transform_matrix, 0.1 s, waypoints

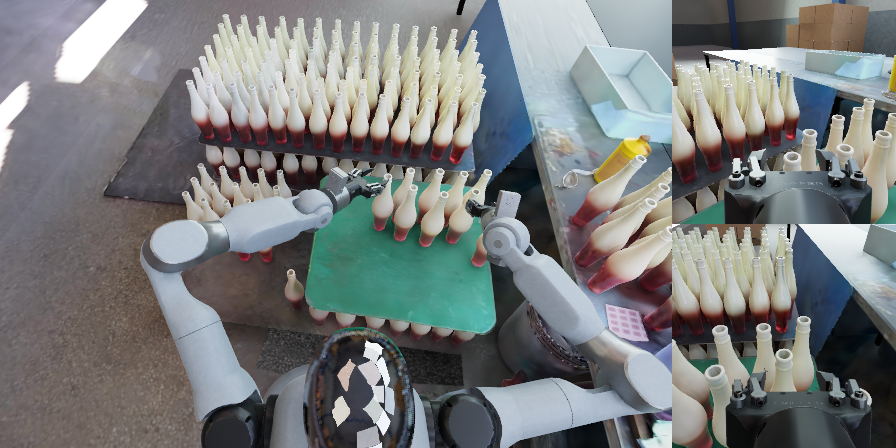R 593 -417 598, 80 -18 -58, -22 -98 0, 61. L 682 -121 615, 67 -67 -33, -70 -71 0, 61. Camera -83 37 1473, 56 -2 -83, -1 -100 2
right matrix: 0.563 -0.218 0.798 0.593 -0.124 -0.976 -0.179 -0.417 0.817 0.002 -0.576 0.598; gripper: 0.061
left matrix: 0.229 -0.705 0.671 0.682 -0.231 -0.709 -0.666 -0.121 0.946 -0.003 -0.325 0.615; gripper: 0.061

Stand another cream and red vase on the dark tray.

right matrix: 0.587 -0.225 0.778 0.603 -0.137 -0.974 -0.178 -0.415 0.798 -0.002 -0.602 0.600; gripper: 0.062
left matrix: 0.241 -0.702 0.670 0.682 -0.239 -0.712 -0.660 -0.125 0.941 -0.001 -0.340 0.606
